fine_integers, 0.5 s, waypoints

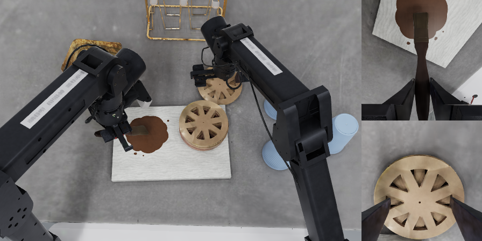R 462 -92 21, 12 1 -99, 13 -99 1, 81. L 267 172 138, -9 13 -99, -86 -51 1, 20. Camera 3 2 856, 38 2 -93, 2 -100 -1
46230,-9240,2104,31263,2117,1945,8109,26698,17227,13757,-26636,15120,2155,2009

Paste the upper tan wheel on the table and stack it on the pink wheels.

45929,-9143,2203,31269,2195,1827,7596,26719,17222,13772,-26646,15124,2154,0
